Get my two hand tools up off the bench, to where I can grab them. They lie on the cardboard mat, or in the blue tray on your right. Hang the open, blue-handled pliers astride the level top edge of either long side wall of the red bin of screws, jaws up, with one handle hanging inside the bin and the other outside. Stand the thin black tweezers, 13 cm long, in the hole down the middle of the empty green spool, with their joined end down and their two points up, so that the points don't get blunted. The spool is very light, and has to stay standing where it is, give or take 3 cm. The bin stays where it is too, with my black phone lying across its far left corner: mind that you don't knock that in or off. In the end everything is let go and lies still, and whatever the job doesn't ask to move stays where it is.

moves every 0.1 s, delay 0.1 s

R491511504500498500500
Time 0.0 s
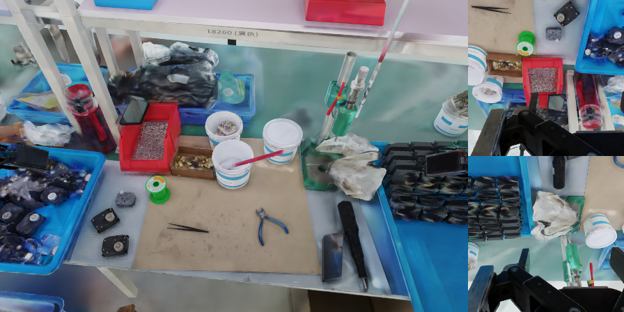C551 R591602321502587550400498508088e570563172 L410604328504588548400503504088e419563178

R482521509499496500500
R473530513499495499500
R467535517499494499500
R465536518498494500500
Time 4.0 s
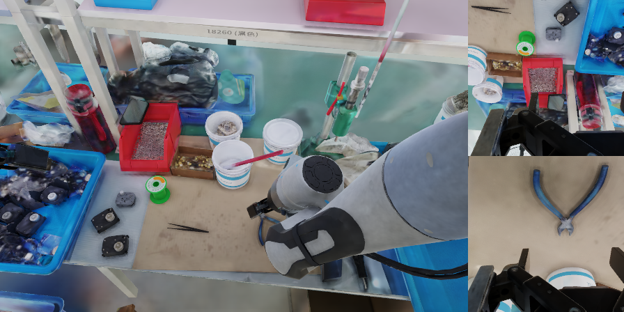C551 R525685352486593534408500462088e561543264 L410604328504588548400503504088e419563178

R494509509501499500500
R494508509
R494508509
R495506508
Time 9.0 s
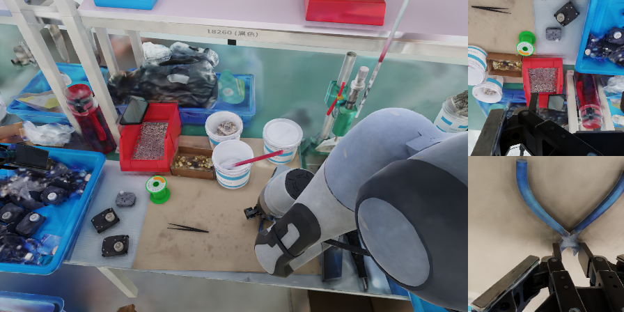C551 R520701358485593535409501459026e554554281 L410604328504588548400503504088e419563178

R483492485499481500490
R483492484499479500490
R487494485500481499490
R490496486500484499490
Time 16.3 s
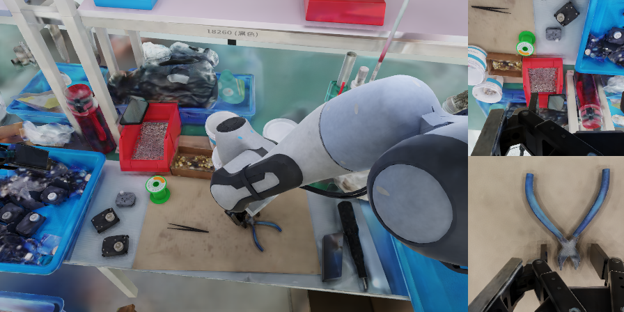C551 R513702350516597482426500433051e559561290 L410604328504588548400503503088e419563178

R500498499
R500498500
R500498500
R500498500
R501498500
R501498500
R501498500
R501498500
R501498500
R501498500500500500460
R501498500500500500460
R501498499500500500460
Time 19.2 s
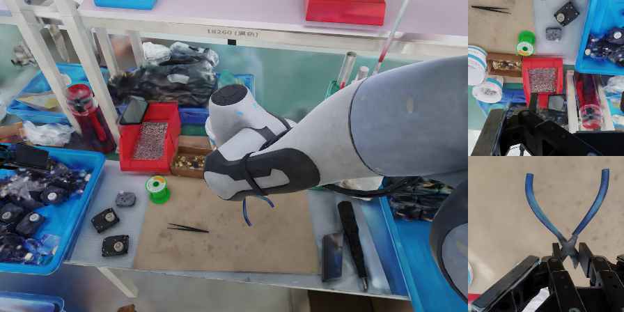C551 R505670360508599509417512445026e559547272 L410604328504588548400503503088e419563178

R454453529520513510490
R456463531518511508490
R460471533517510507490
R464476534515509506490
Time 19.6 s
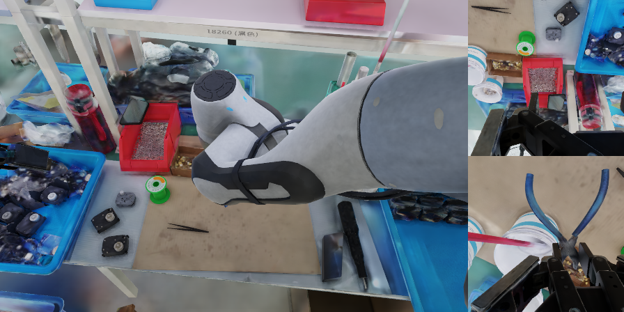C551 R492656367501596529410514458026e558544265 L410604328504588548400503503088e419563178

R464480537515509506490
R462483539515509506490
R462488539513508506490
R459494541513508506490
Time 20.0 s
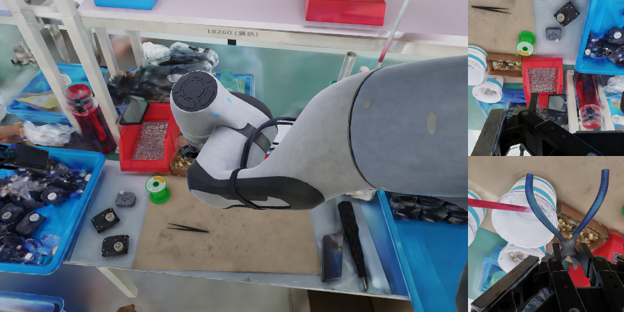C551 R483648374499589545406515469026e556544266 L410604328504588548400503503088e419563178

R457498545514509506490
R459502544513508506490
R458506546514508506490
R457508548515509506490
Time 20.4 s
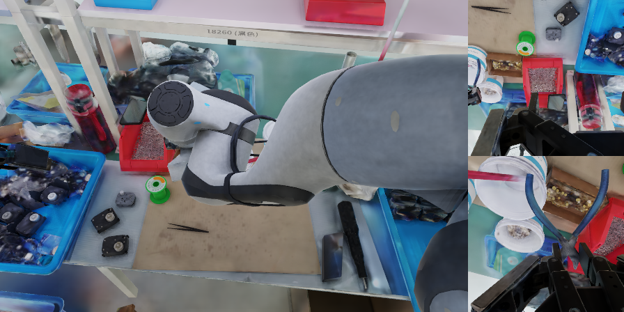C551 R474645382499582558403514479026e551548269 L410604328504588548400503503088e419563178

R461508545514508506490
R460511547515508506490
R460514549516509506490
R465514546514508505490
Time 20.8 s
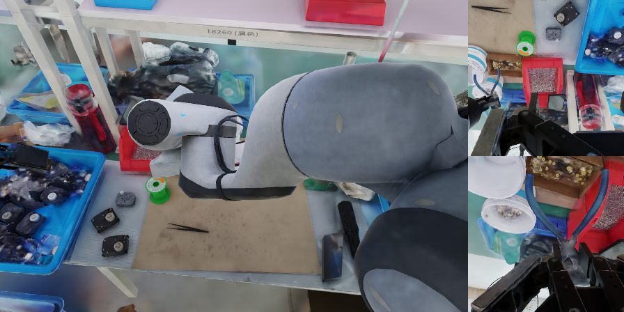C551 R465646391499572570401509489026e544553274 L410604328504588548400503503088e419563178

R465519548515509504490
R467522550516510504490
R471521546515509503490
R471525548514508503490
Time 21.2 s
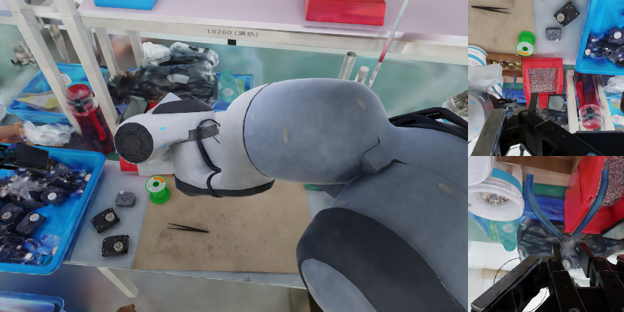C551 R458649400501561579400504498026e536561279 L410604328504588548400503503088e419563178

R473528549513507502490
R476527548513507502490
R479528545510505501490
R482526540508503500490
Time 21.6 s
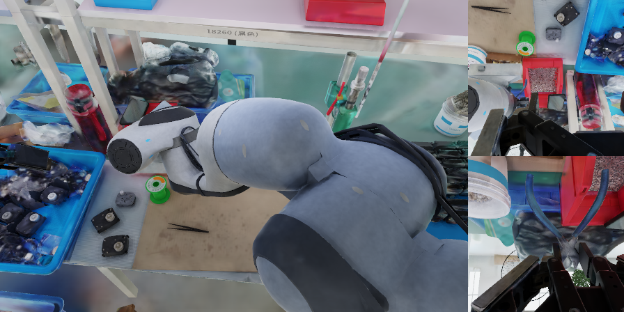C551 R453656410504554584400501504026e529572284 L410604328504588548400503503088e419563178

R485522535506502500490
R488518531506502499490
R489515526505502499490
R491514523504502499490
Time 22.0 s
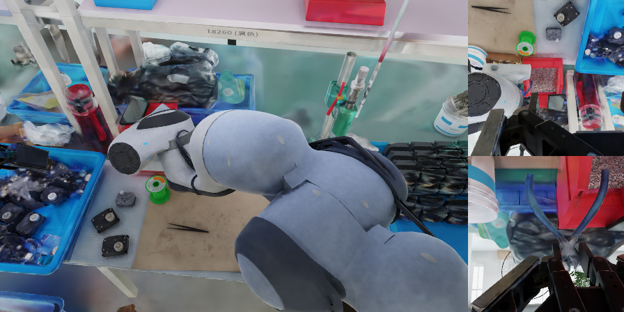C551 R450660416505552586400500505026e525580288 L410604328504588548400503503088e419563178

R492514520504501499490
R493515519503501499490
R494515519503501499490
R495516519503501499490
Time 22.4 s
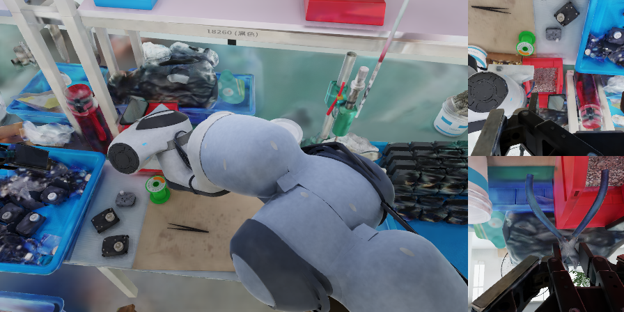C551 R449661418505550586400499506026e524584289 L410604328504588548400503503088e419563178

R496514517503501499490
R496513514502501498490
R496511512
R497510511
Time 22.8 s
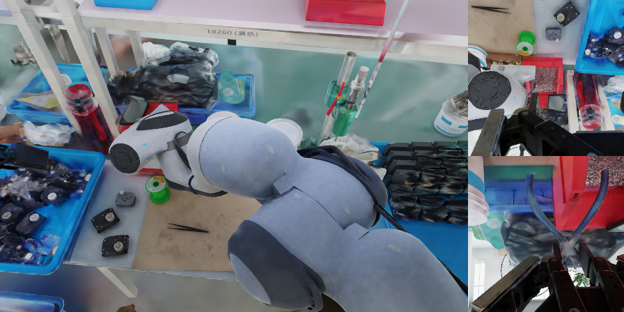C551 R448662420505550587400499506026e524586290 L410604328504588548400503503088e419563178

R497510510
R498510509
R497509509
R497505508
